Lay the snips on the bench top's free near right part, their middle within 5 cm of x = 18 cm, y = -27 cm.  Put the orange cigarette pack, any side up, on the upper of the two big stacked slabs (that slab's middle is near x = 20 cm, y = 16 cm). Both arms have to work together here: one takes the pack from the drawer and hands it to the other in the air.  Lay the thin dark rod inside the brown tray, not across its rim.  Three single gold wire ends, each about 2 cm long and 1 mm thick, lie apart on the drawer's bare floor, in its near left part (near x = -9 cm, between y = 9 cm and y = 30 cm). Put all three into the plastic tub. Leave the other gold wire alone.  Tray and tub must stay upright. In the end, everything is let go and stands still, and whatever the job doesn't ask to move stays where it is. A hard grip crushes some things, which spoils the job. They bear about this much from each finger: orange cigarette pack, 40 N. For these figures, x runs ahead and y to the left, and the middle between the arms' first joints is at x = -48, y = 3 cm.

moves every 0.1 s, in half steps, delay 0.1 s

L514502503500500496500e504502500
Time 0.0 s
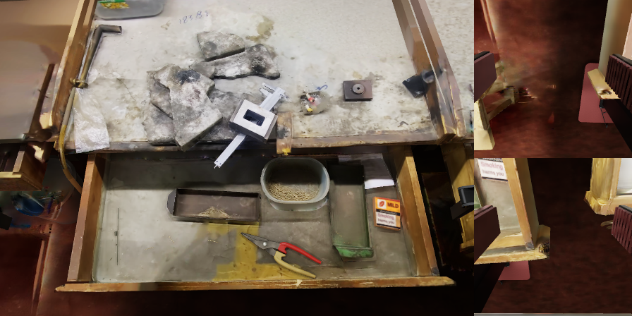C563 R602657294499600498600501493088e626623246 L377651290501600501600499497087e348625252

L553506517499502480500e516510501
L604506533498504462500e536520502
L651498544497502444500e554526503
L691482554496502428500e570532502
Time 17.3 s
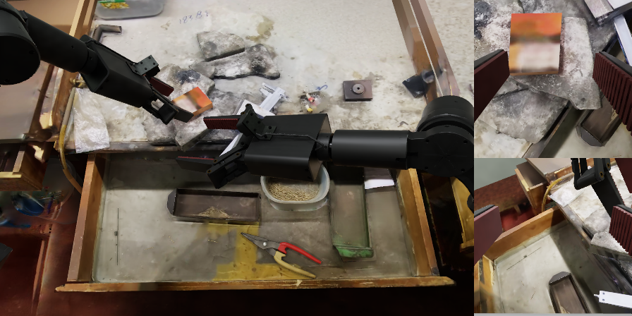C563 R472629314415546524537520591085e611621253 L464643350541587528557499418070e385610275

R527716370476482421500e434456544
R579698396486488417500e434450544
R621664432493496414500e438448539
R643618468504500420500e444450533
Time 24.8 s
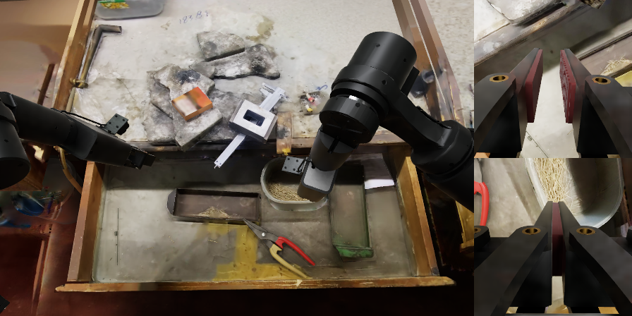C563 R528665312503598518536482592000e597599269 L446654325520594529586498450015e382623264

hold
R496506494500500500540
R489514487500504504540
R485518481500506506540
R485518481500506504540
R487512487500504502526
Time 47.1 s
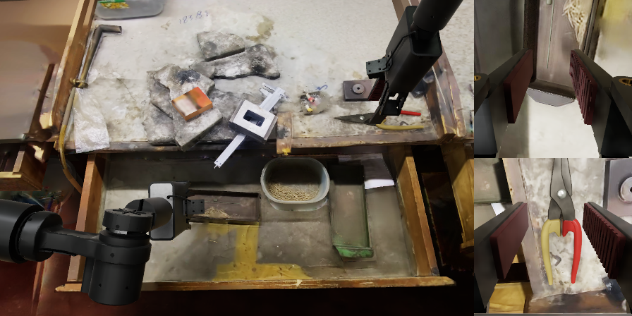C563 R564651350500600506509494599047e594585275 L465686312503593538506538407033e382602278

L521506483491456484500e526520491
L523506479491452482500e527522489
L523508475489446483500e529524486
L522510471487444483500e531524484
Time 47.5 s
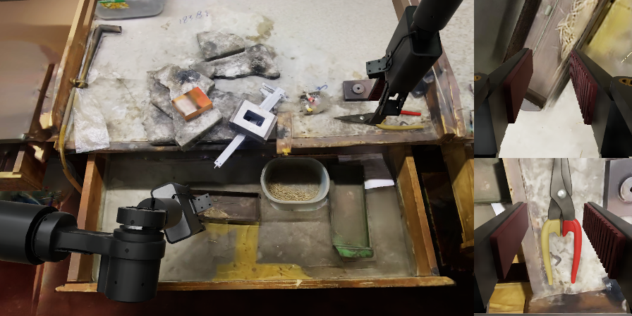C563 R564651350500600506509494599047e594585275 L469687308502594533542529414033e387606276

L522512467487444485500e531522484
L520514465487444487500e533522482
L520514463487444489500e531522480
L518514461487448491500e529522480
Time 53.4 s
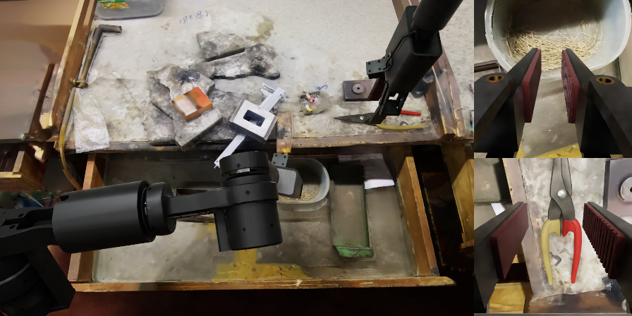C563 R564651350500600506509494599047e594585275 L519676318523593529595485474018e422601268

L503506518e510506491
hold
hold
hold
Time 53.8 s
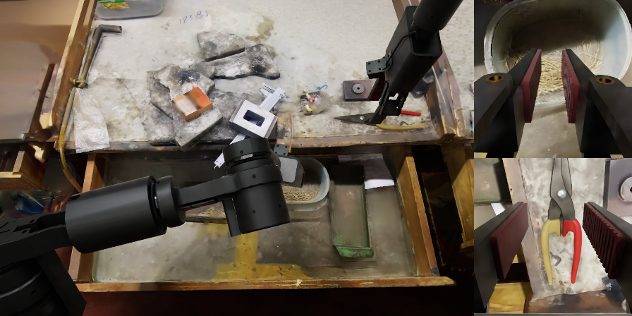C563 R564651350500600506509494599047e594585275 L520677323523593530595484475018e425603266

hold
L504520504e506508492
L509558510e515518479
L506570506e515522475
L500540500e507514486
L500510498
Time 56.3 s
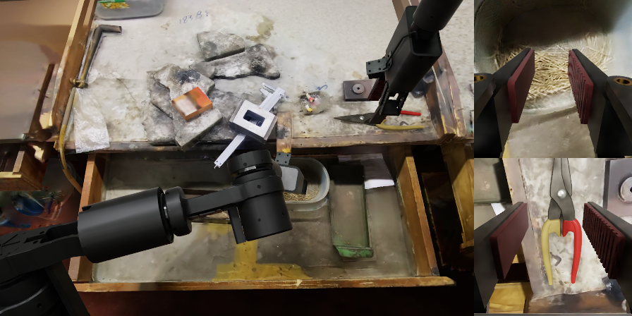C563 R564651350500600506509494599047e594585275 L521682321524593529595484474029e425606264

L463414480e456486534
L463428480e462486530
L471456487502502502500e473490519
L488482495e490494509
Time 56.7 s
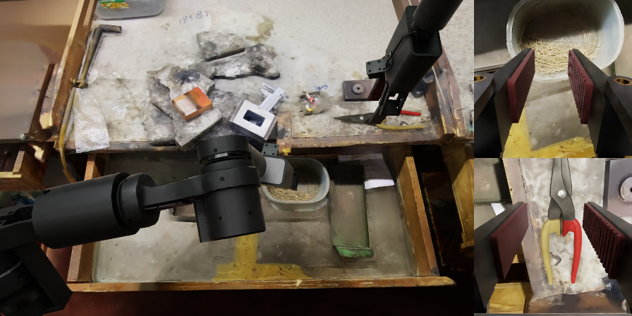C563 R564651350500600506509494599047e594585275 L514667318524593529595483474029e418603270

L496496500
hold
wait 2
L490504501500502502500e492502502
L462514500502512506500e465504512
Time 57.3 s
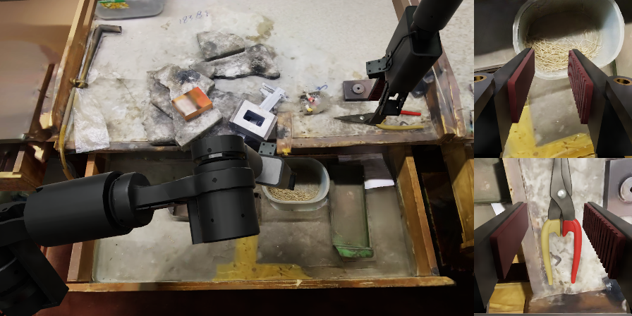C563 R564651350500600506509494599047e594585275 L513666317524593529595484473029e415603271

L422532494503524514500e429508522
L381554482501534522500e401510525
L352568464499540526500e381510522
L329580443496544530500e371508515
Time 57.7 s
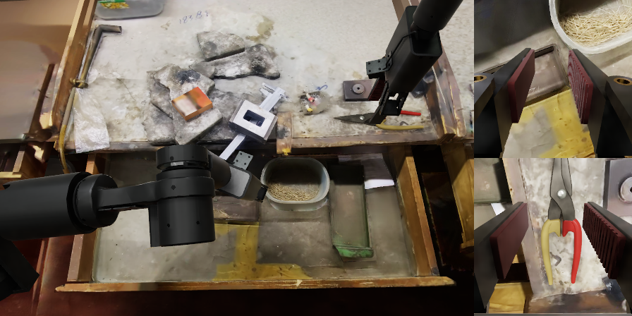C563 R564651350500600506509494599047e594585275 L495673314519595526588495454029e401604275

L316586424490544533500e370502507
L325578417488540531500e384496500
L354560424487532525500e408492497
L407536449491518515500e442494495
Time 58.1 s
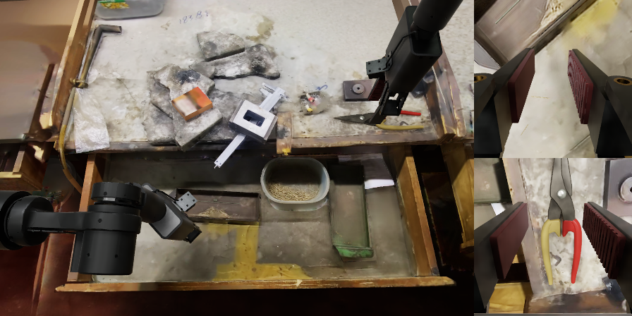C563 R564651350500600506509494599047e594585275 L461689298505599516569508428029e378604276

L461514480496506506500e476498497
L490502497
hold
hold
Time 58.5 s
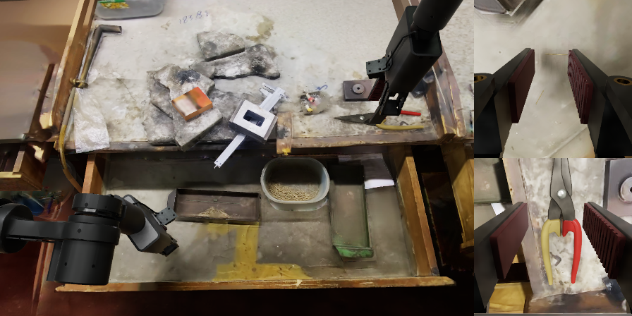C563 R564651350500600506509494599047e594585275 L451693294500599513565510425029e372604276

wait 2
L500510502e500504498
L500530504e500510494
L500534504e500512494
L498520502e500506496
L498506500
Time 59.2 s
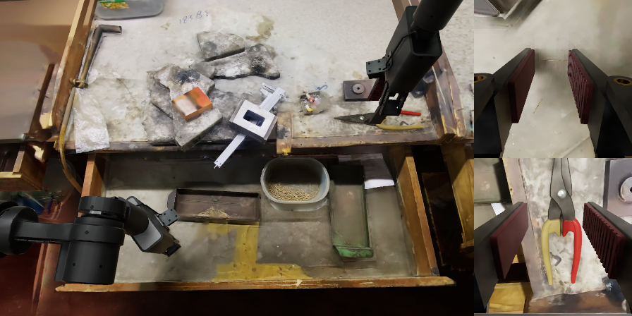C563 R564651350500600506509494599047e594585275 L452696295501599513565510425029e372605275

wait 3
L502502500
L502504500500498500500
L502504498
L502504498
hold
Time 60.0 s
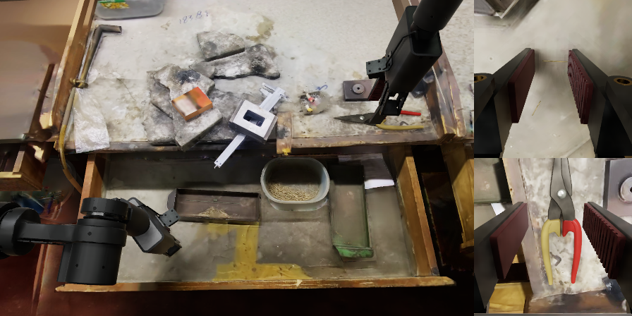C563 R564651350500600506509494599047e594585275 L452697295501599513565510425029e372605275

L500504500
L500504502
hold
L500502500500500500494
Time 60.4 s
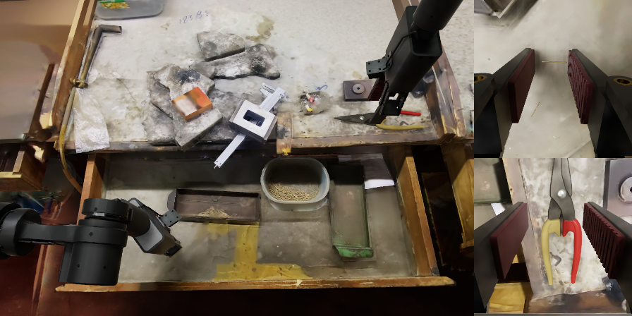C563 R564651350500600506509494599047e594585275 L452698295501599513565510425029e372606275

L500500500500500500494
L500500500500500500488
L502500500500500500488
L500500500500500500489
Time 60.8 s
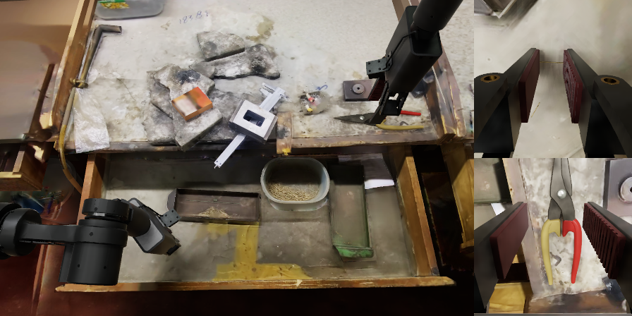C563 R564651350500600506509494599047e594585275 L452698295501599513565510425018e372606275

L500500500500500500492
L500500500500500500495
L500500500500500500495
L500500500500500500504
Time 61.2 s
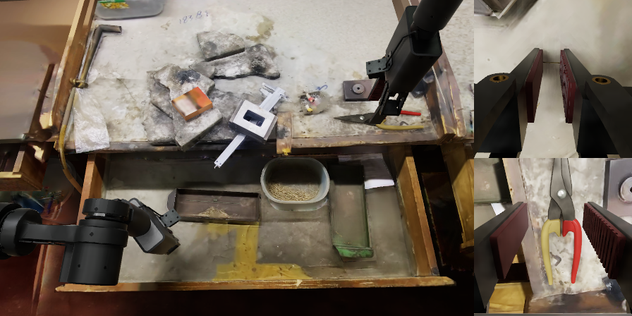C563 R564651350500600506509494599047e594585275 L452698295501599513565510425015e373605275

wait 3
L520476491500496498500e515484511
L549432473500488498500e544450532
L551420471500490498500e550438535
L527456489e527464519
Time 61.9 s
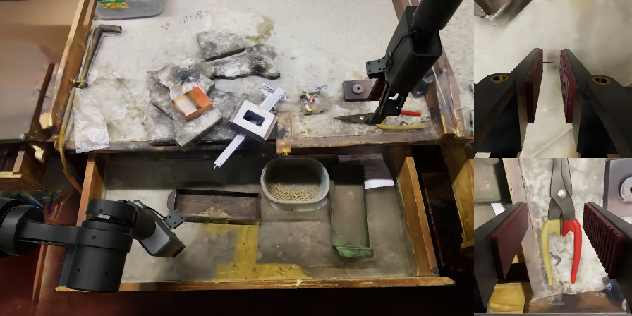C563 R564651350500600506509494599047e594585275 L458691291501599513570509429015e376601278

L506488498
hold
hold
hold
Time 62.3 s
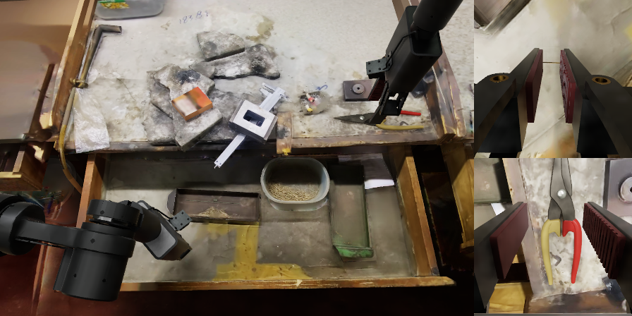C563 R564651350500600506509494599047e594585275 L461687290501599513570508429015e380597280

L514496505e514502499
L549486517504498498500e544510498
L590474527508496496500e578518492
L621466524506494494500e607524482
L635466509504494494500e625526469
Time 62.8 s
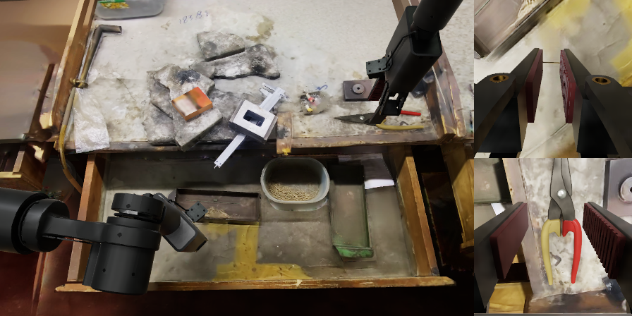C563 R564651350500600506509494599047e594585275 L472684294502599516572510431015e390599278

L632470487500494496500e632522457
L614480466496494500500e628516449
L591490449492496502500e611512446
L567496444492500504500e588508451
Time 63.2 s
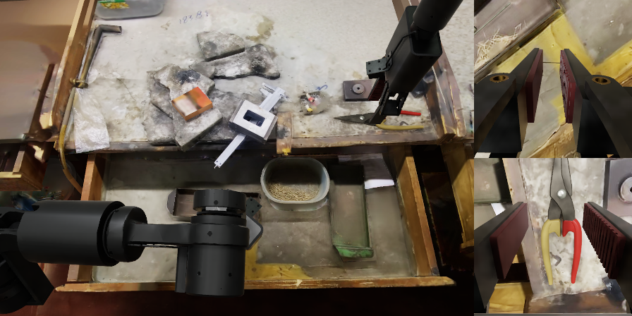C563 R564651350500600506509494599047e594585275 L496679292503599516576509435015e415604271

L538500464496500504500e552504467
L517500483e521500487
L504500494
hold
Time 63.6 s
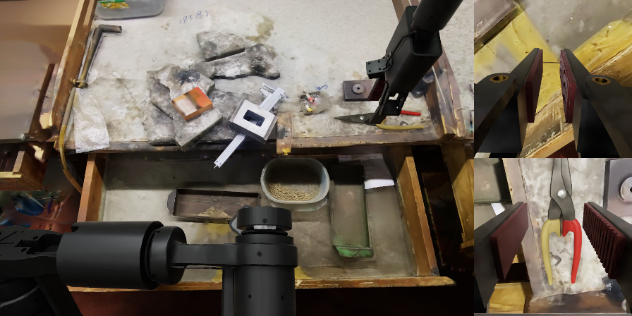C563 R564651350500600506509494599047e594585275 L504678285501599513575508434015e426605264

hold
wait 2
L517498521502498494500e502500498
L554496573507492482500e506504494
L581492630514488469500e509508489
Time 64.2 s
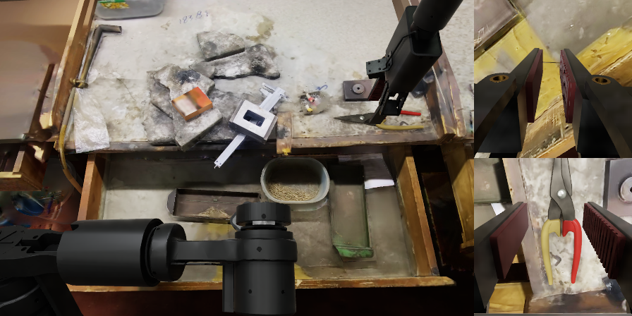C563 R564651350500600506509494599047e594585275 L507678289504599515576506436015e426605264

L578494656518488467500e509510487
L554500647519488473500e509510487
L525504595513492485500e508506492
L508504538504498496500e504502496
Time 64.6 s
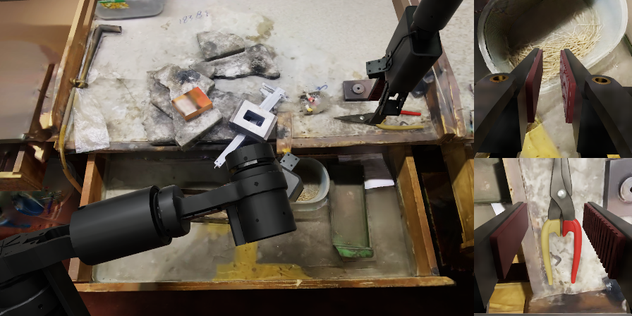C563 R564651350500600506509494599047e594585275 L520677320522593529582498442015e427606262

L502502506
hold
hold
hold
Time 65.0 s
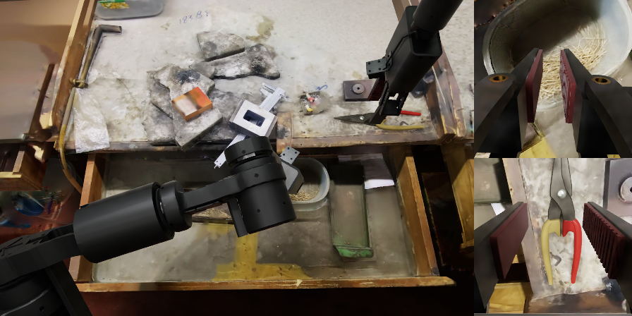C563 R564651350500600506509494599047e594585275 L520677322523593529582498443015e428607262

L504518504e504508492
L507558510e511516479
L506568508e513518477
L500540500e505512486
L500510498
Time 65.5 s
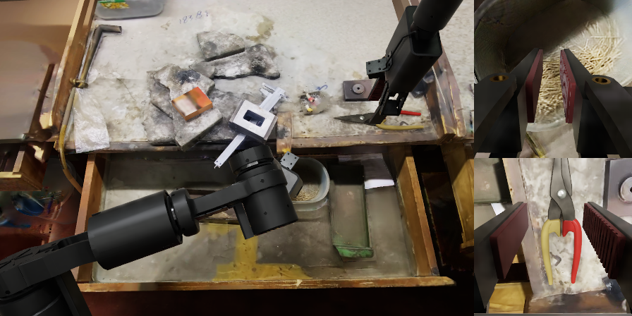C563 R564651350500600506509494599047e594585275 L521687324523593529582498443015e430608259

hold
hold
hold
hold
L500500502502500500515
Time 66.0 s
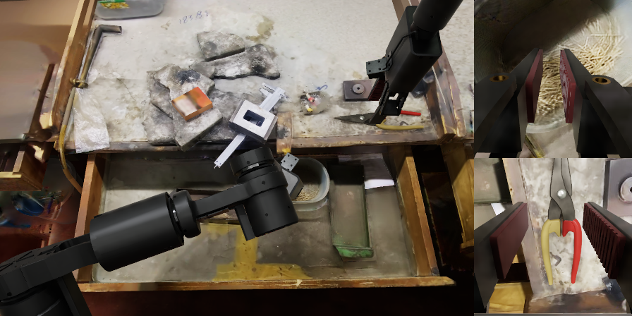C563 R564651350500600506509494599047e594585275 L521687323523593529582498443015e430609258

L500500502502500500515
L500500500500500500512
hold
hold
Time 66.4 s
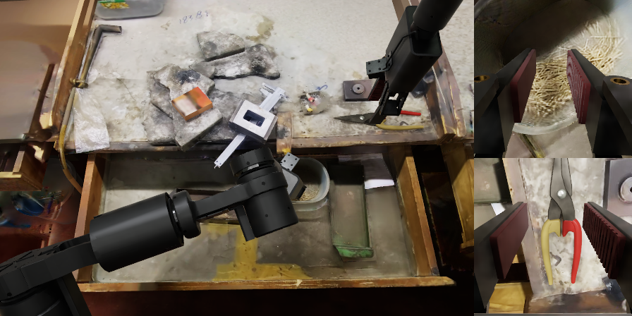C563 R564651350500600506509494599047e594585275 L521687324523593529582498443027e430609258

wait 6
L498488500e494500504
L492458498500498498500e481496517
L484430493e466492532
L473416483e458488538
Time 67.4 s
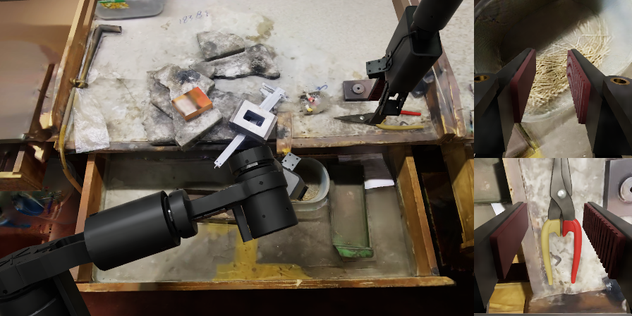C563 R564651350500600506509494599047e594585275 L521682322524593529582497443027e428608260

L463420478e454486538
L461436476500502502500e458488532
L471460481e473490521
L488484495e488496509
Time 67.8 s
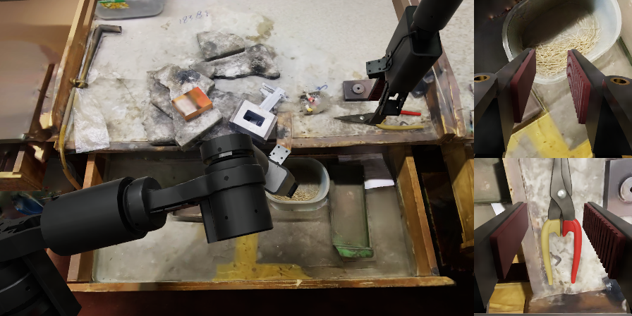C563 R564651350500600506509494599047e594585275 L514667317523593529582497443027e421606267

L496496500
hold
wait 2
L494502502500498500500e494500502
L480506503498492498500e480504507
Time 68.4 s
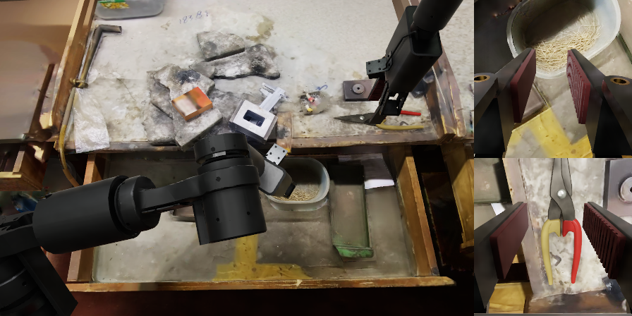C563 R564651350500600506509494599047e594585275 L513666317523593529582497443027e418605268

L460512504496482496500e463510512
L438518505494476494500e443512517
L418528500492470494500e425514518
L402538493490466497500e413514517
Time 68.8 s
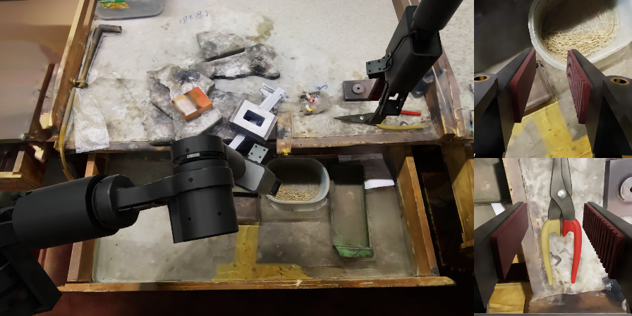C563 R564651350500600506509494599047e594585275 L504668317523593529589492456027e410607271

L387546482488464499500e405514515
L376552468486462501500e394510510
L365556455486462503500e388508504
L361556445486464505500e388504498
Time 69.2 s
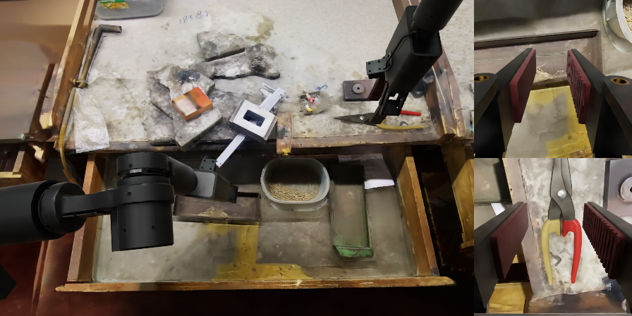C563 R564651350500600506509494599047e594585275 L481678312516595525598487485027e390610273

L358558431484466507500e392498494
L364552429486468509500e401494491
L376544428487470511500e415492488
L398534435488476509500e433490487
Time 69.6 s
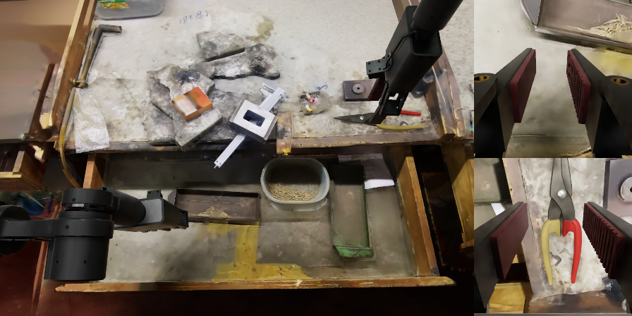C563 R564651350500600506509494599047e594585275 L454688298506598518599491512027e370609272

L423526448492484506500e447492489
L452514468496492504500e470494494
L481506487e488498497
L496502498
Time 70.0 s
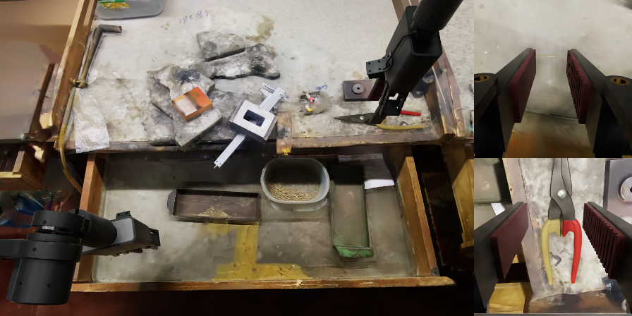C563 R564651350500600506509494599047e594585275 L440693289501599513597496523027e360608270

hold
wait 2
L500510500e502502498
L500530502e502508494
L500534504e502510494
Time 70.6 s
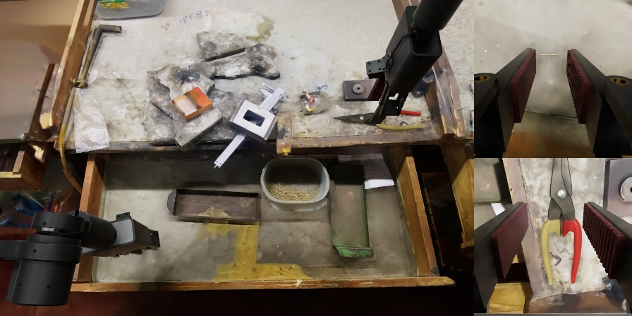C563 R564651350500600506509494599047e594585275 L440694289501599513597496523027e360608270

L498518502e502506498
hold
hold
hold
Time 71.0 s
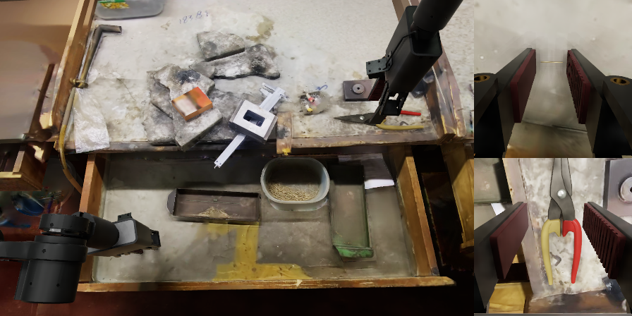C563 R564651350500600506509494599047e594585275 L439698290500599513597497523027e359609269

hold
L500502502
hold
L500504500
L500504500
L500506500
L500506502
hold
L500502500498500502494
